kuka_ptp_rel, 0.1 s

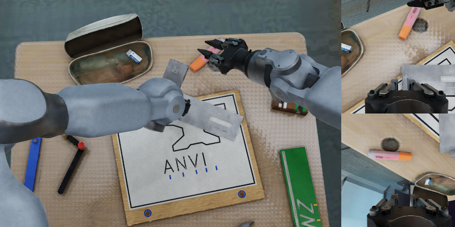R joints 12 53 -82 74 -100 2 3, 634 -56 132, 55 57 -62, -72 69 0, 26. L joints -23 -73 99 -81 -130 18 -33, 518 20 49, 29 -13 -95, -43 -90 -1, 19. Camera 110 50 1324, 28 -1 -96, -4 -100 0

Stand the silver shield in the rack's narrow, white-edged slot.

R: GRIP(26.7)
L: PTP_REL {A1 0.40, A2 -0.10, A3 -0.14, A4 0.50, A5 0.26, A6 0.08, A7 0.08}
L: GRIP(19.7)
